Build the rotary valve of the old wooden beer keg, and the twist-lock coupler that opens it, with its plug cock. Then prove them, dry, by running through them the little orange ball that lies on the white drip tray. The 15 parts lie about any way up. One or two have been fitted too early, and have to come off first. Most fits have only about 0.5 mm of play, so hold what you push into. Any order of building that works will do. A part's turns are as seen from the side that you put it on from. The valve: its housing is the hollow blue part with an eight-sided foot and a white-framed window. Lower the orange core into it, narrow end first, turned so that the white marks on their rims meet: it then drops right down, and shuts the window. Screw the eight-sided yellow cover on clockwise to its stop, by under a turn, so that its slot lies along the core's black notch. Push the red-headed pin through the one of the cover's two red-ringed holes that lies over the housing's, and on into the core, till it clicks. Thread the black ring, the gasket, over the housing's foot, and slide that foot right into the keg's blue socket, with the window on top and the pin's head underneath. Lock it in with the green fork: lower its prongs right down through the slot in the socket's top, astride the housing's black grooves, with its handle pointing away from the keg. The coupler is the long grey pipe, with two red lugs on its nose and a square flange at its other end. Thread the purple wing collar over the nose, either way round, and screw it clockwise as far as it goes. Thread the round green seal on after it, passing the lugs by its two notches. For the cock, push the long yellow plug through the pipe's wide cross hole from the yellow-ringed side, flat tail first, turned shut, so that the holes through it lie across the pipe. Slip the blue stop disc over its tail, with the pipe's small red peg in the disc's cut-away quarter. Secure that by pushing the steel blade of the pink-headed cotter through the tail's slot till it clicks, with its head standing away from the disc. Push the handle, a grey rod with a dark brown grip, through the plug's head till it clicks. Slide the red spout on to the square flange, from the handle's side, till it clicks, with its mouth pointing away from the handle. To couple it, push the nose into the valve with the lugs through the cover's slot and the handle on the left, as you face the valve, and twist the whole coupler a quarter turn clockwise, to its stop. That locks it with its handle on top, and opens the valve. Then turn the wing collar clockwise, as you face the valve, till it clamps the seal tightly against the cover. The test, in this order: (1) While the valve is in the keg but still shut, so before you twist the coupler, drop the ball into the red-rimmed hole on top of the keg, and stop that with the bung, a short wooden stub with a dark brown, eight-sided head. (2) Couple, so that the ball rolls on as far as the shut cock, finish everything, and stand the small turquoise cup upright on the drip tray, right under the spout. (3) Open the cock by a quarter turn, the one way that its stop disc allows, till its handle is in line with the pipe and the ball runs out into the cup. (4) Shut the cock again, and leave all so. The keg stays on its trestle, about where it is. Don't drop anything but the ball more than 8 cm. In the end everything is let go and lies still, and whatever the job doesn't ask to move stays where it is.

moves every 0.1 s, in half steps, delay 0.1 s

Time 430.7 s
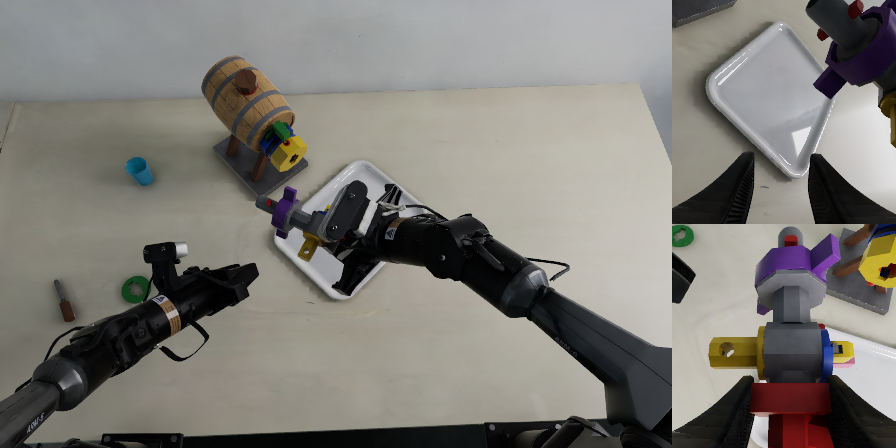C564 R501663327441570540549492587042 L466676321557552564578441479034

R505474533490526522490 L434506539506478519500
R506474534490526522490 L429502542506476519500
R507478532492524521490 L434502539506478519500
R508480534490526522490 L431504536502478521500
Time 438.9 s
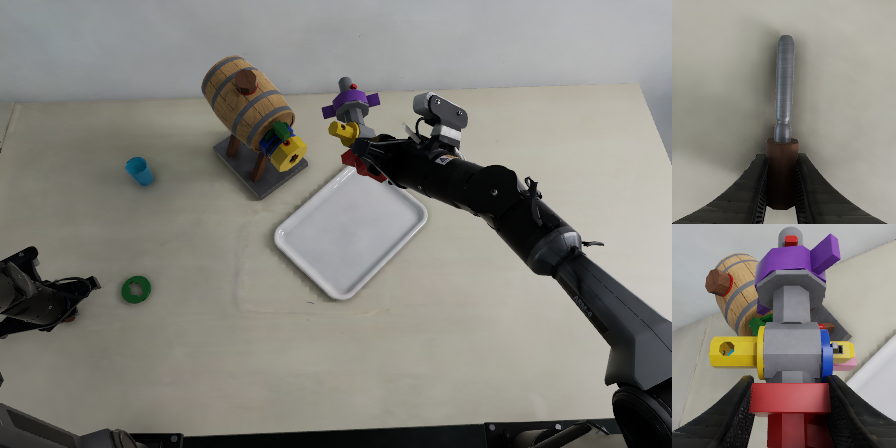C564 R513647354441549565572568514042 L382711313489598515586502551016

R488534498478500510490 L518452531513516510490
R487530495480500509490 L531462552520526515490
R487528495481500511490 L543472564526534519490
R491518495486500508490 L548476566528538520490
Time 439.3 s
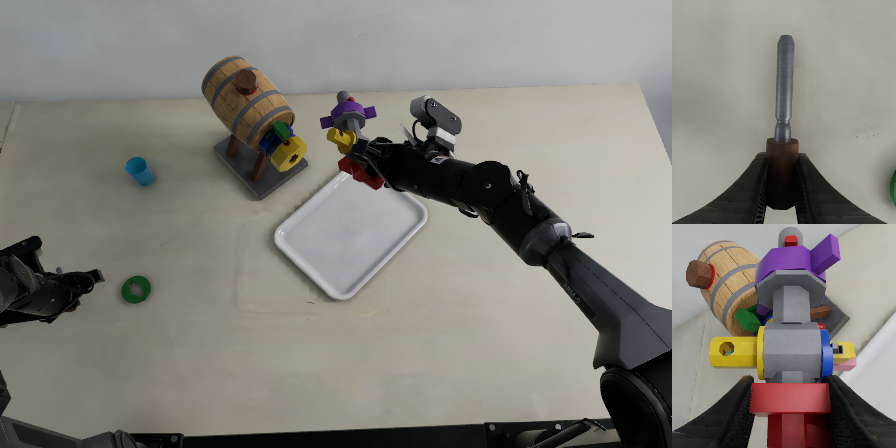C564 R512652355440552561570571507042 L385706316487597520588502547016

R494510496491498504490 L552472569530538520490
R496504495 L553464568532538519490
R496502495 L558460569532538519490
R498502494 L561456565533536516490
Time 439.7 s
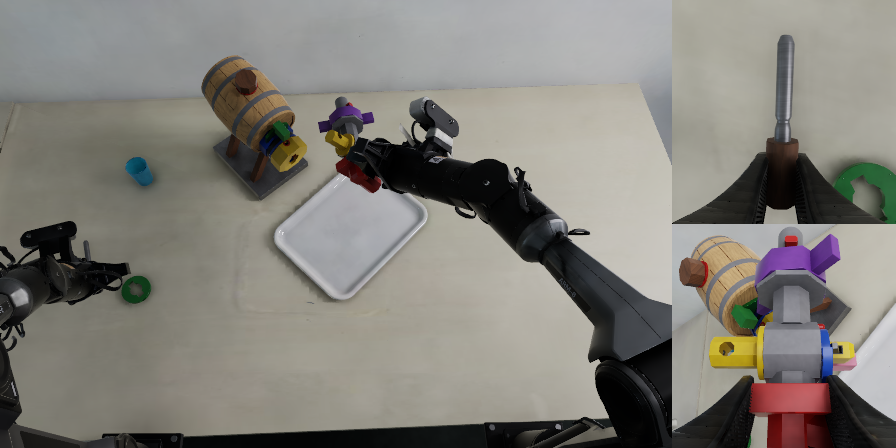C564 R511654355439554558567574502042 L395703327483590539597507525016

R498504494 L564454562533536516490
R498504494 L545464544524526511490
L546462541524526509490
L553458542525528509490
